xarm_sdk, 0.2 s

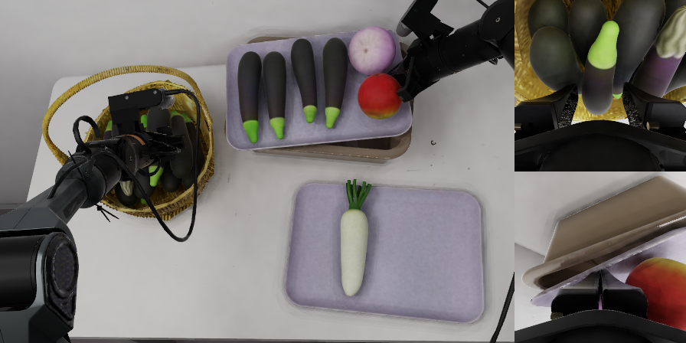R 518 -81 109, 22 61 -76, -85 50 16, 0. L 426 327 97, 56 7 -82, -13 99 -1, 50. Camera 0 3 863, 42 16 -89, 3 -99 -17
right.set_servo_cartesian([518.1, -80.8, 108.8, 168.4, 39.2, -128.1])
right.set_gripper_position(0)
left.set_servo_cartesian([425.9, 327.0, 97.4, -179.6, 34.5, -172.1])
left.set_gripper_position(426)

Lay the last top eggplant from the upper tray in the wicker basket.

right.set_servo_cartesian([517.9, -81.0, 108.9, 168.4, 39.2, -128.1])
left.set_servo_cartesian([420.5, 324.5, 106.8, -179.6, 34.1, -172.5])
left.set_gripper_position(439)
